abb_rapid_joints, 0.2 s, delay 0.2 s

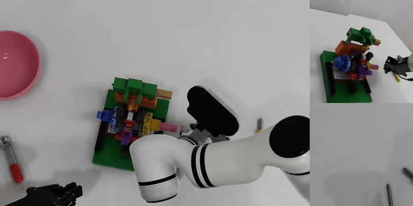R joints 74 120 14 62 -133 84 145, 343 -140 43, 36 -42 -83, -77 -64 -1, 11. L joints -56 -68 49 -104 95 68 -21, 233 133 172, 37 -77 -53, -48 -64 60, 12. Camera 102 9 1035, 30 -3 -95, -9 -100 0
T_ROB_R: MoveAbsJ [74.2,119.8,13.9,62.0,-133.0,83.9,144.6], vmax, fine, tool0;
T_ROB_R: g_MoveTo 11.0;
T_ROB_L: MoveAbsJ [-56.3,-68.0,49.2,-104.2,94.8,67.8,-21.0], vmax, fine, tool0;
T_ROB_L: g_MoveTo 11.5;

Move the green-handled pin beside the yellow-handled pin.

T_ROB_R: MoveAbsJ [74.4,122.9,14.0,58.6,-133.0,84.0,145.4], vmax, fine, tool0;
T_ROB_R: g_MoveTo 0.0;
T_ROB_L: g_MoveTo 10.4;
